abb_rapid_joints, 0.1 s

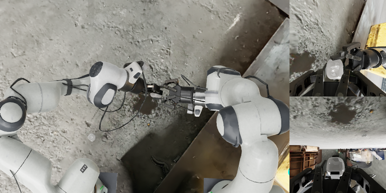R joints 9 36 3 -133 103 108 11, 441 21 177, 8 96 -26, -100 9 0, 52. L joints 60 68 -63 -138 45 160 -28, 440 21 179, -6 -71 -70, -6 -70 71, 45. Camera 62 54 1760, 22 1 -98, 5 -100 0
T_ROB_R: MoveAbsJ [9.0,35.9,2.5,-133.2,103.2,108.4,10.7], vmax, fine, tool0;
T_ROB_R: g_MoveTo 51.6;
T_ROB_L: MoveAbsJ [59.6,68.2,-63.2,-138.4,45.4,160.2,-27.9], vmax, fine, tool0;
T_ROB_L: g_MoveTo 44.7;

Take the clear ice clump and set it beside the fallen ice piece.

T_ROB_R: g_MoveTo 11.4;
T_ROB_L: g_MoveTo 4.1;
